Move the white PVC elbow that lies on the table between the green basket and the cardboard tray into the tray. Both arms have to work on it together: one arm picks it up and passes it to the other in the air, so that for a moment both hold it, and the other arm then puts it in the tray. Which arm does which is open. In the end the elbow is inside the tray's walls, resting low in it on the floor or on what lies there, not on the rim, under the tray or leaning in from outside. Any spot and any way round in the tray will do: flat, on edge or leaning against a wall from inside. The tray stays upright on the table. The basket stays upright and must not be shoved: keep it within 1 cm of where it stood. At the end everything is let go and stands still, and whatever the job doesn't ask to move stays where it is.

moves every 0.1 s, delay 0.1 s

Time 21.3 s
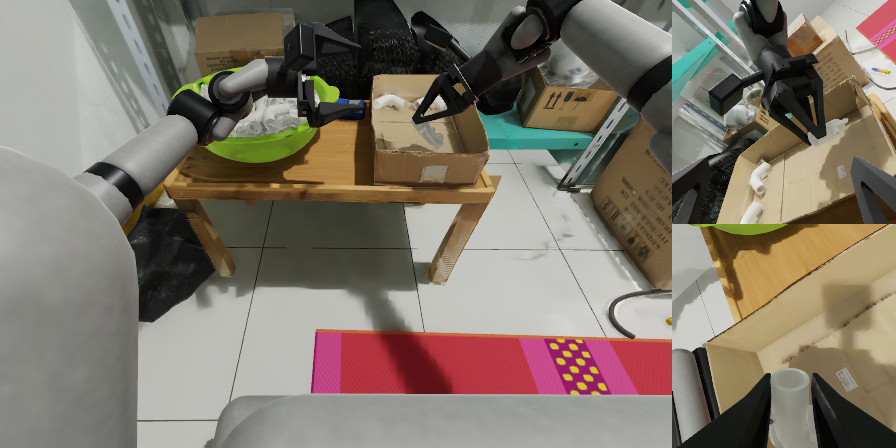C545 R536576389431572503544539581026e586537303 L511553382599507512504571430089e431557295

R499519507505498481490
R500517507504498481490
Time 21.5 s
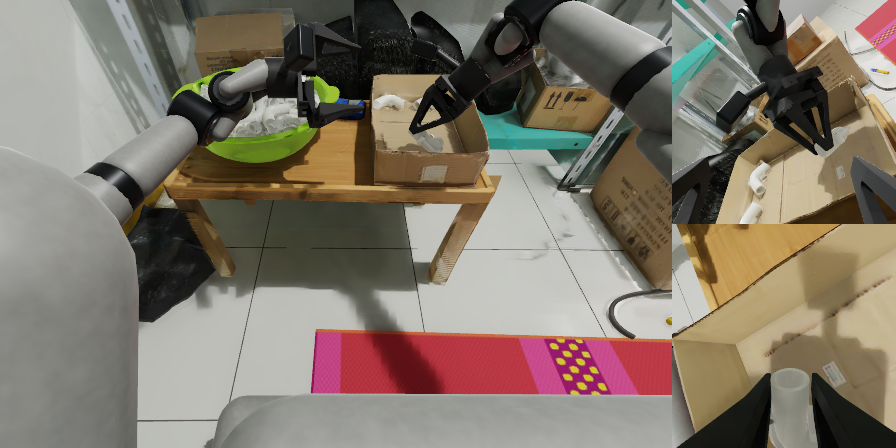C545 R536582390444583504548528583026e582535305 L511553382599507512504571430089e431557295

R499516507504499481490
R499507505503500488490
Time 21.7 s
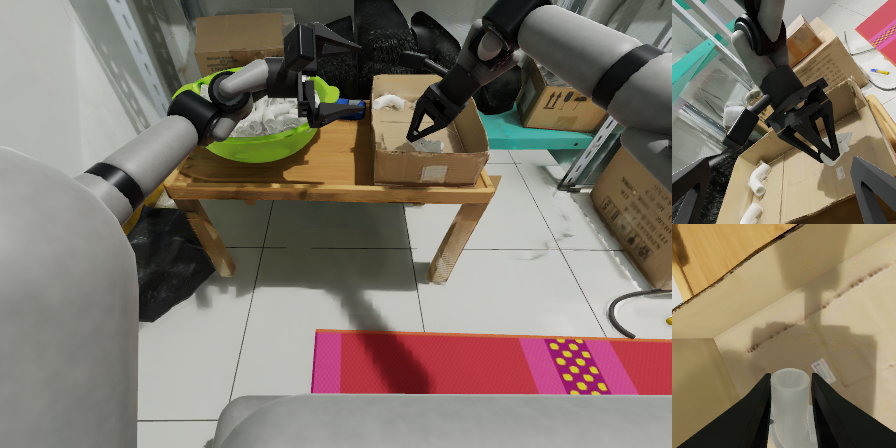C545 R536586391455589505550520584026e579534306 L511553382599507512504571430089e431557295

R500507504503500489490
R504509505503500486490
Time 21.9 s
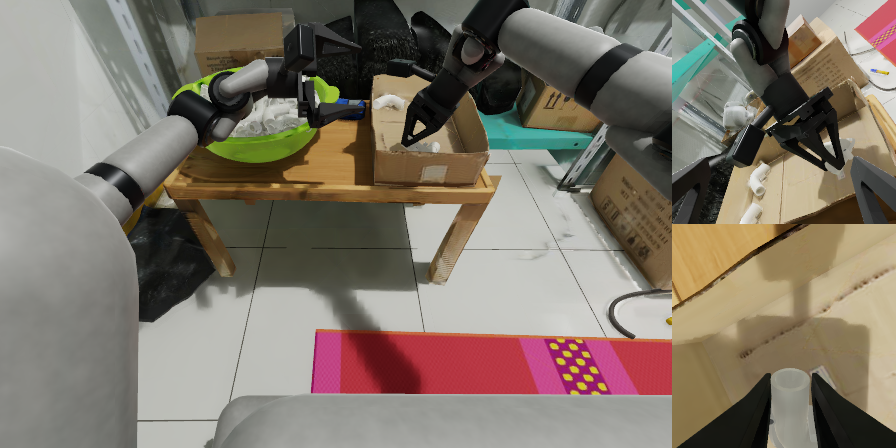C545 R534587391459591506550517585026e577534306 L511553382599507512504571430089e431557295

R504509505502500488490
R499505504502499491490
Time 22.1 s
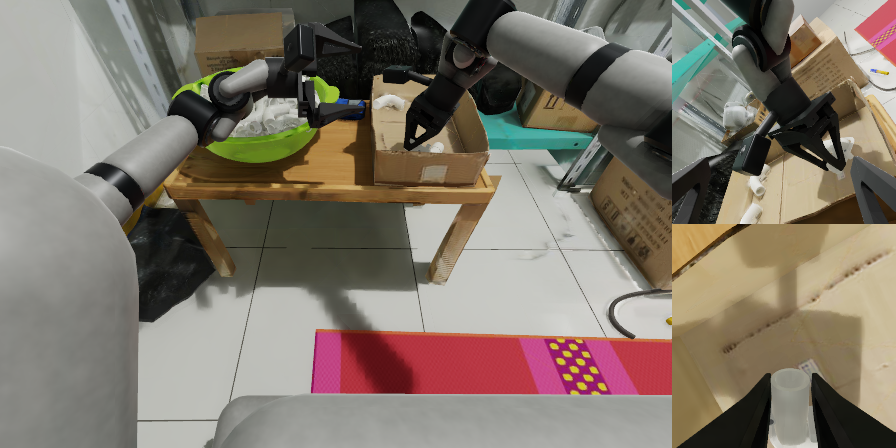C545 R536590392468594507551511585026e575533307 L511553382599507512504571430089e431557295

R502506503502500491490
R503507503502500490490
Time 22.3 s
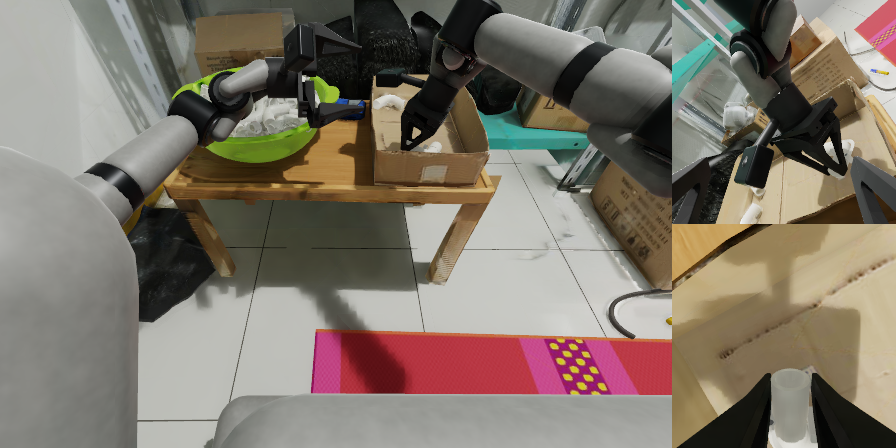C545 R535591392474596508550507586025e572532308 L511553382599507512504571430089e431557295

R504505503502501493490
R504505503502501494490
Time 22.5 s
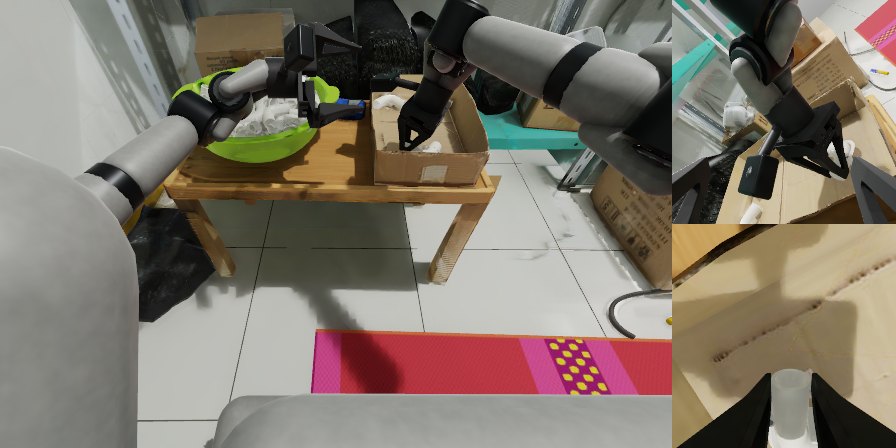C545 R534592393479597509550503587025e571532308 L511553382599507512504571430089e431557295

R504506502501500495490
R504505502501501495490
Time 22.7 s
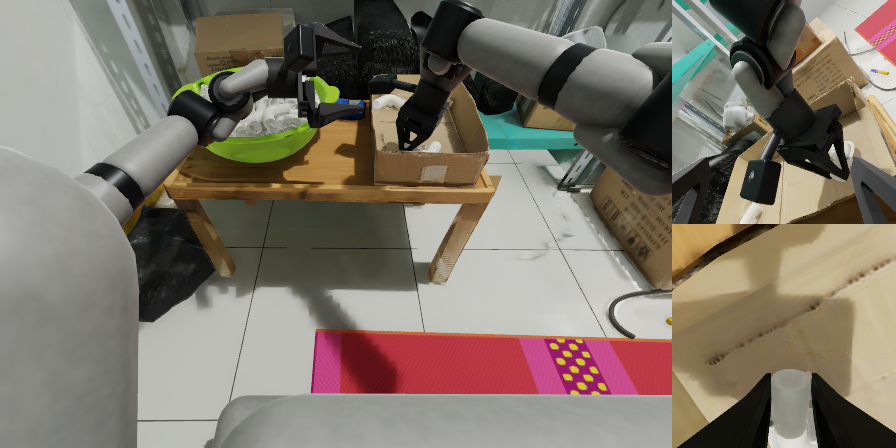C545 R535593393481598509550502587025e570532308 L511553382599507512504571430089e431557295

R504503502
R504504501
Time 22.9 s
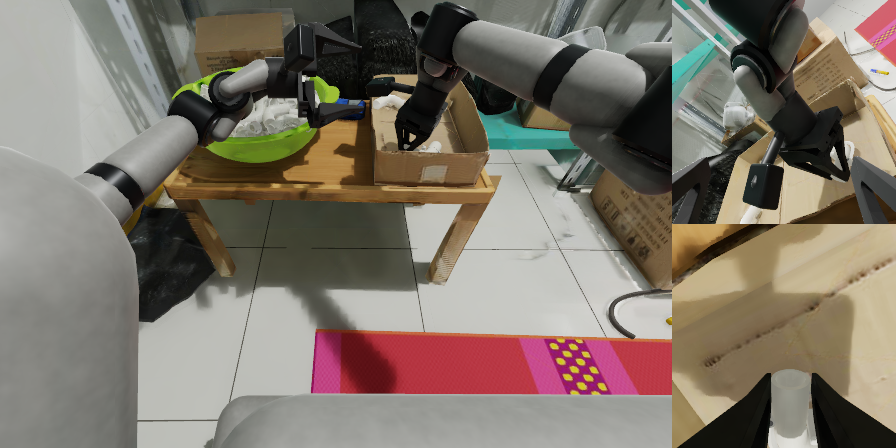C545 R535593393483598510550500587025e569532308 L511553382599507512504571430089e431557295

R504503501
R504503501
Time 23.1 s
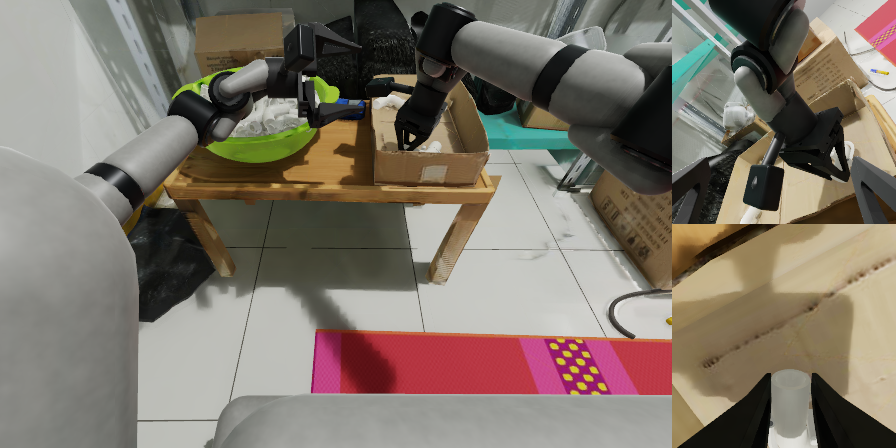C545 R535594393484598510550500587025e569532309 L511553382599507512504571430089e431557295

R504503501
R504503501
R504503500
R504503500
R503503500
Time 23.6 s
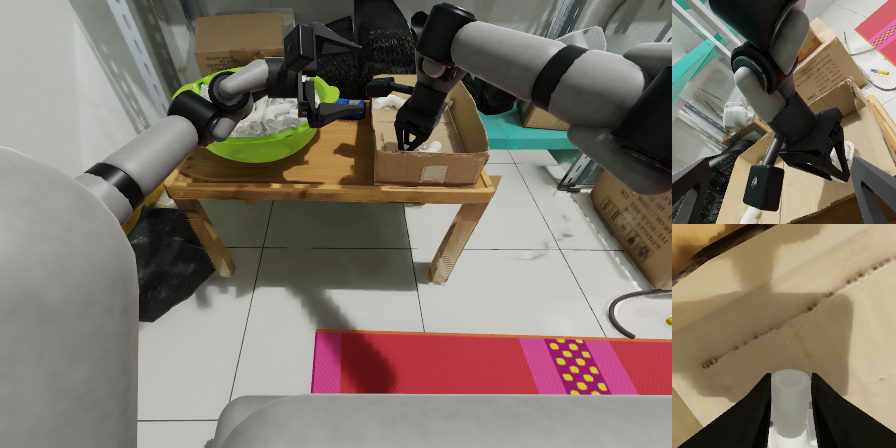C545 R535594393484598510550499587025e569532309 L511553382599507512504571430089e431557295

R502502500
R503502500
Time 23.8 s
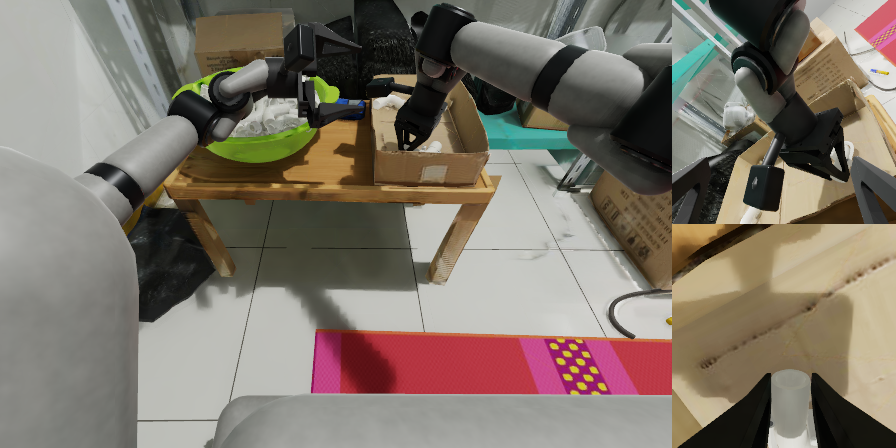C545 R535594394484598510550499587025e569532309 L511553382599507512504571430089e431557295

R502502500
R501501499
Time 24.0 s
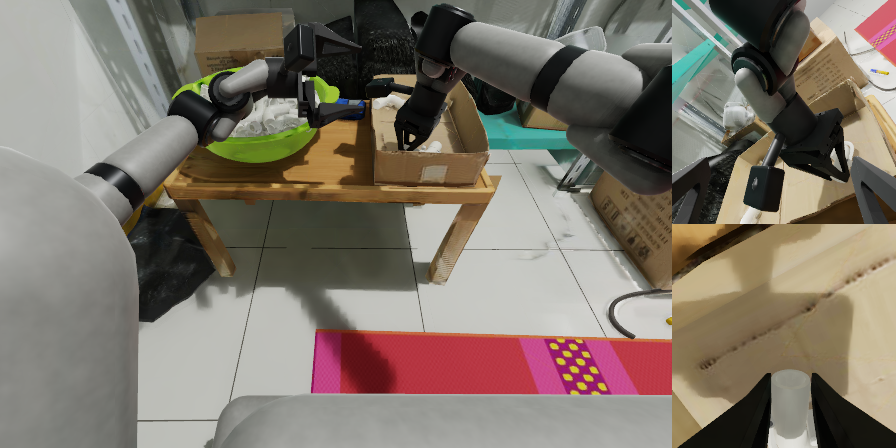C545 R535594394484598510550499586025e568532309 L511553382599507512504571430089e431557295

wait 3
R500501499499500501524
R500500500500500500524
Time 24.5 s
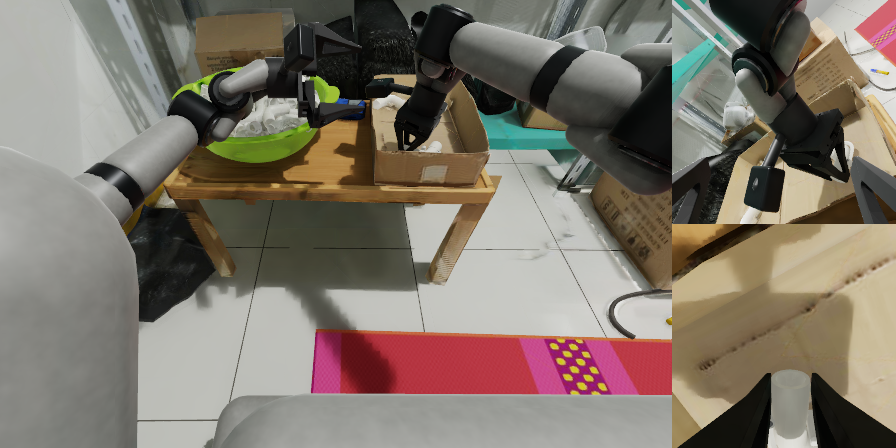C545 R535594394484598510550499586028e568532309 L511553382599507512504571430089e431557295

R500499500500500500518
R498495501
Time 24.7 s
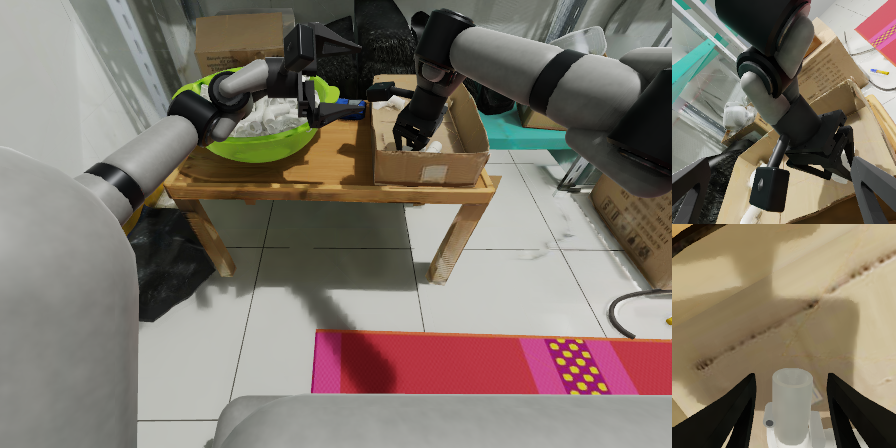C545 R536596393485598509551500586047e569533309 L511553382599507512504571430089e431557295

R498495502
R498497502
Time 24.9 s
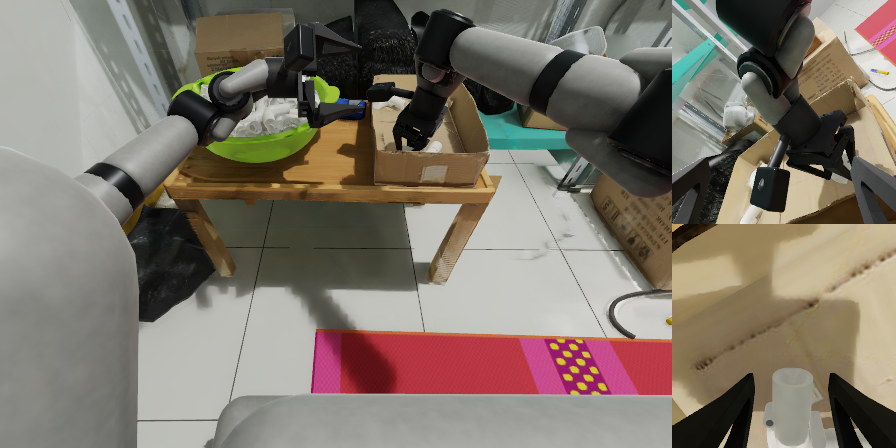C545 R536596393485598509551500586047e569533309 L511553382599507512504571430089e431557295

R498497501
R500490500
R501483500
R507467497501500502511
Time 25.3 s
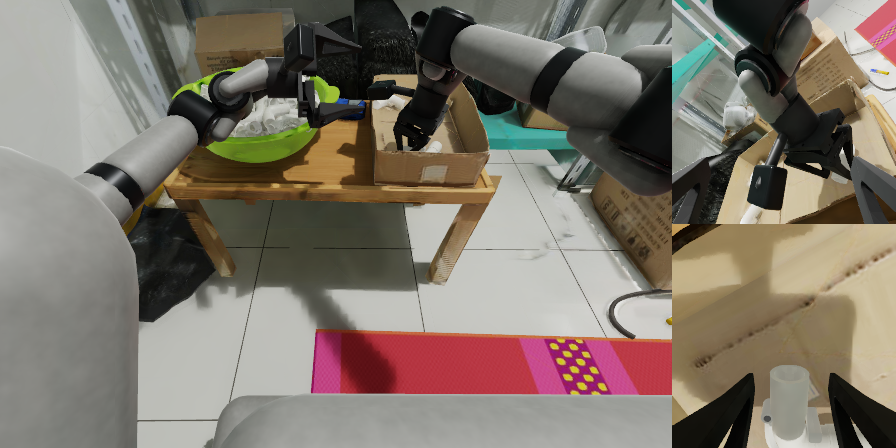C545 R537593394485598510551499586047e569531308 L511553382599507512504571430089e431557295

R508456493501499503511
R514450491503500505529
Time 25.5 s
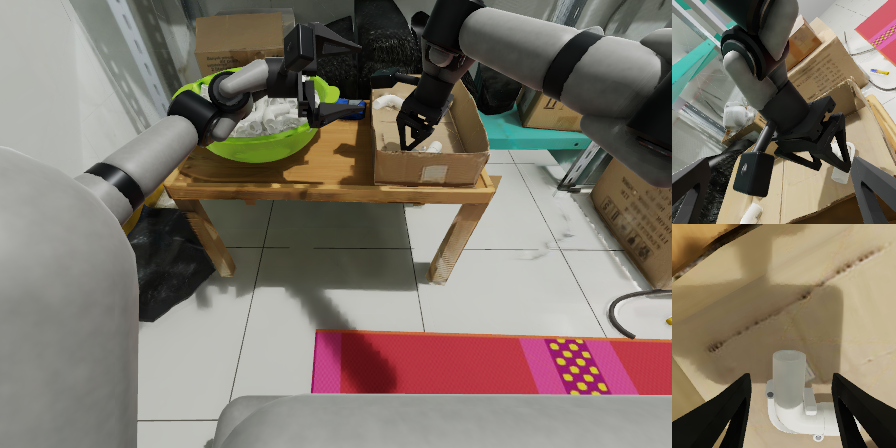C545 R537587393483598511550499586054e571529307 L511553382599507512504571430089e431557295

R516451490504501507524
R515465492503501506524
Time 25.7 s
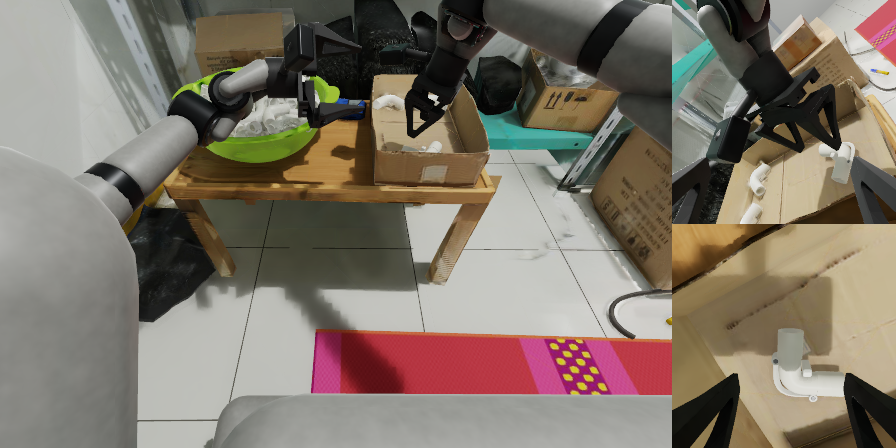C545 R539575390478597514550499587079e578524304 L511553382599507512504571430089e431557295

R513477495503501504512
R504491496501500502507
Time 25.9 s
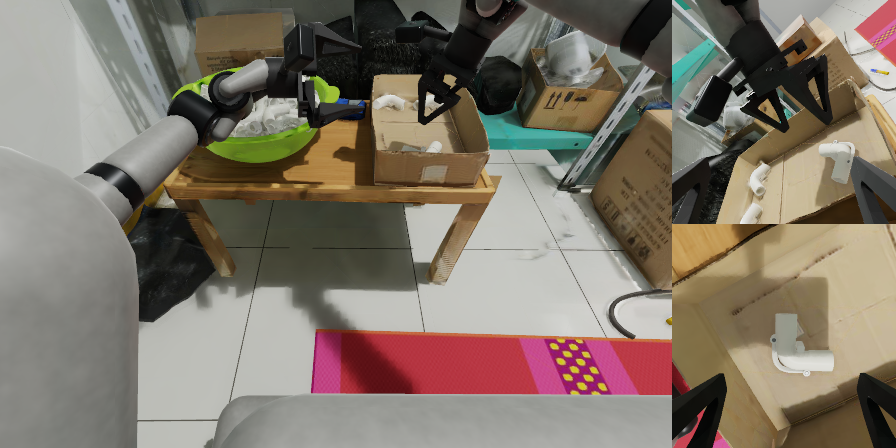C545 R543570390476596516551498586087e581522302 L511553382599507512504571430089e431557295

R499498497
R498502498
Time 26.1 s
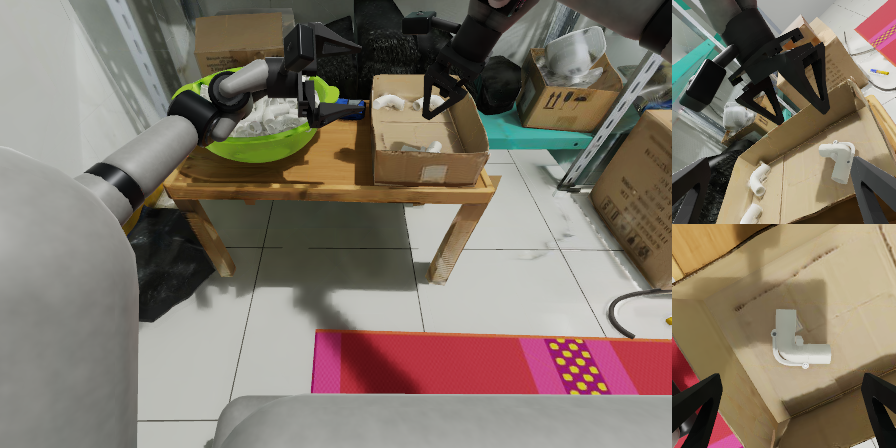C545 R543568389475595517551498586090e583521301 L511553382599507512504571430089e431557295

R498503498
R498503499
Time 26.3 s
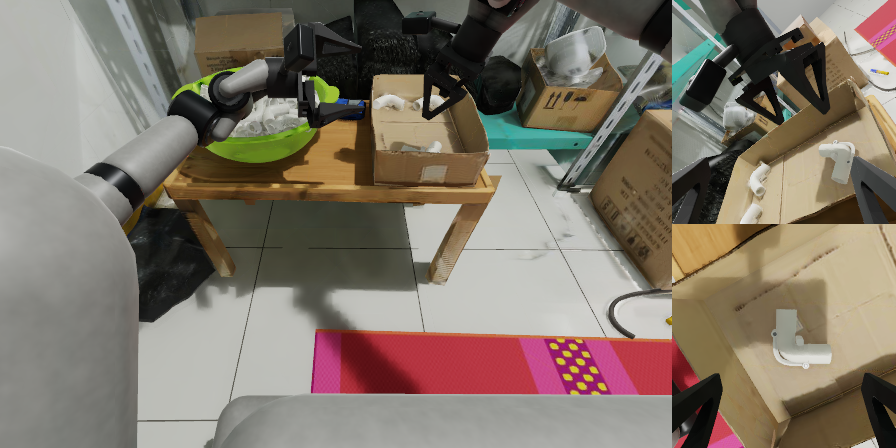C545 R543568389475595517551498586090e583521301 L511553382599506512504571430089e431557295

R498502499
R499502499
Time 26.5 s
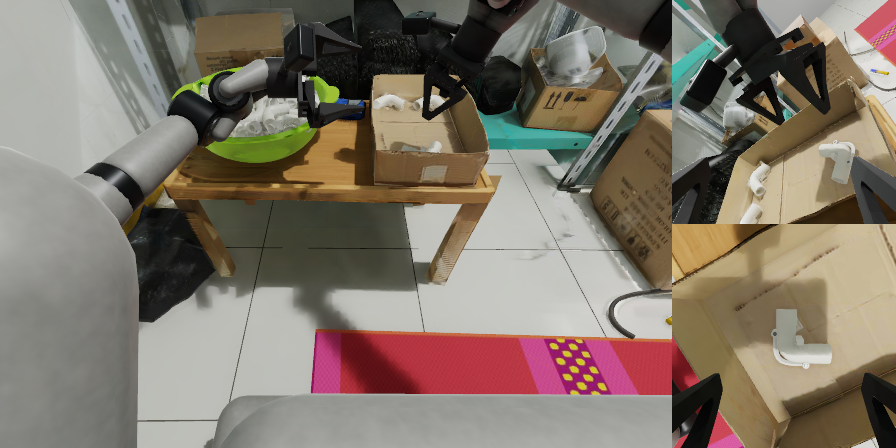C545 R543568389475595517551498586090e583521301 L511553382599506512504571430089e431557295

R499501499
hold
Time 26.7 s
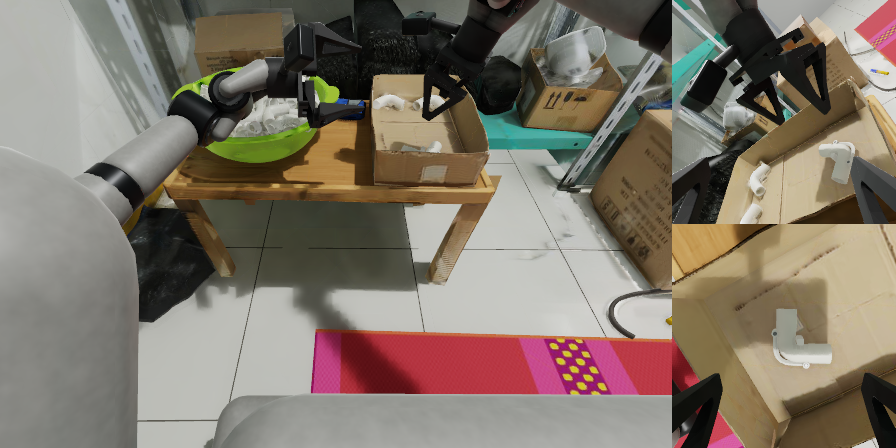C545 R543568389475595517551498586090e583521301 L511553382599506512504571430089e431557295

hold
hold
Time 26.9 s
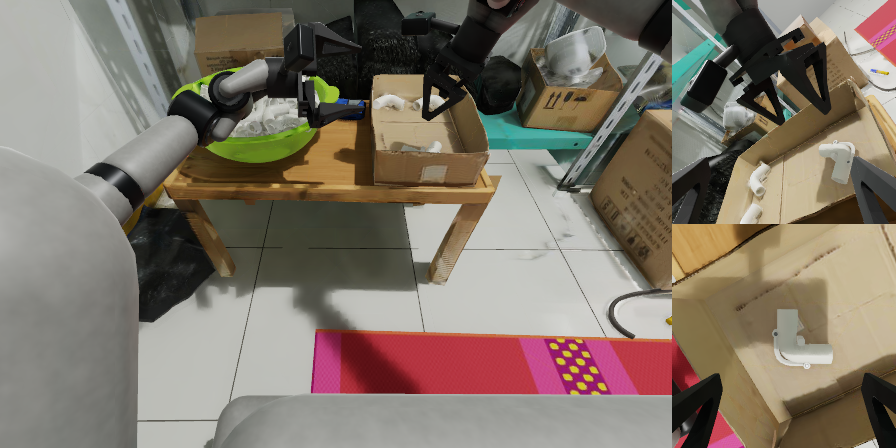C545 R543568389475595517551498586090e583521301 L511553382599506512504571430089e431557295

hold
hold
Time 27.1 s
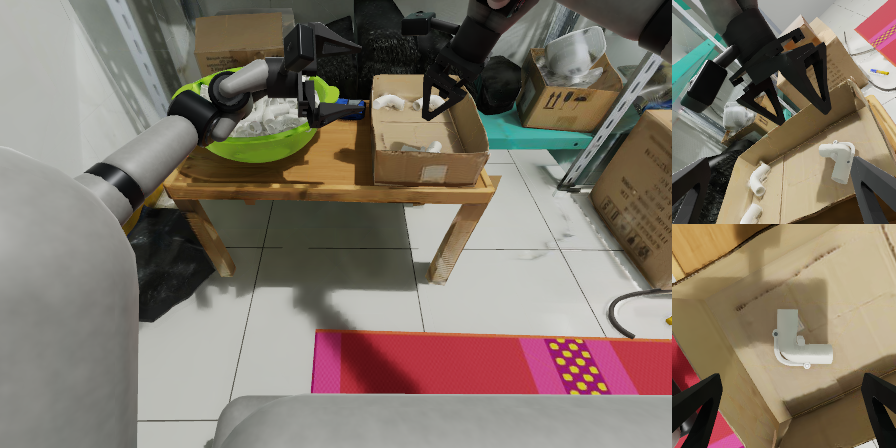C545 R543568389475595517551499586090e583521301 L511553382599506512504571430089e431557295

hold
hold
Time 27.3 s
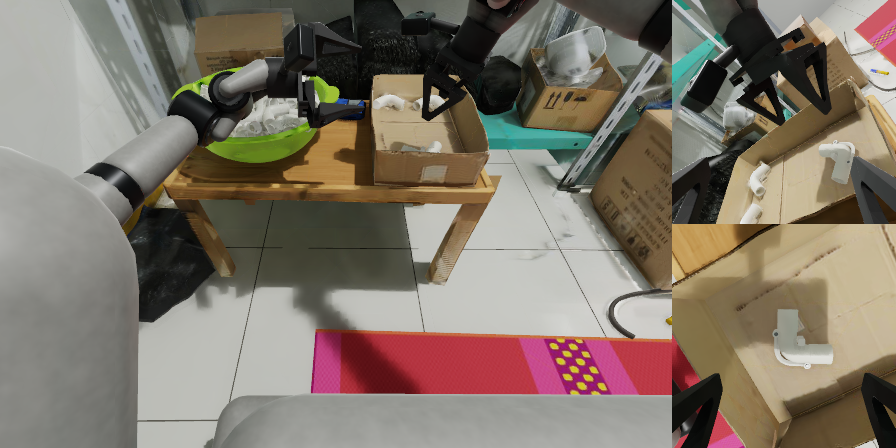C545 R543568389475595516551499586090e583521301 L511553382599506512504571430089e431557295

done
